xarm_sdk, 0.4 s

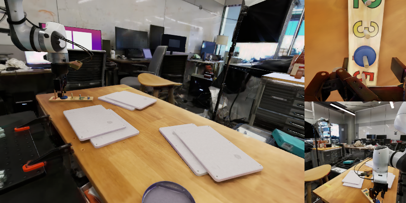R 342 366 38, -1 1 -100, -50 -87 0, 67. Camera 107 -541 333, 67 66 -34, 72 -69 8
arm.set_servo_cartesian([342.5, 366.0, 38.1, 180.0, 0.9, -29.7])
arm.set_gripper_position(677)

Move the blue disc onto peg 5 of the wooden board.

arm.set_servo_cartesian([350.5, 370.3, 28.2, 179.7, 0.4, -29.9])
arm.set_gripper_position(681)
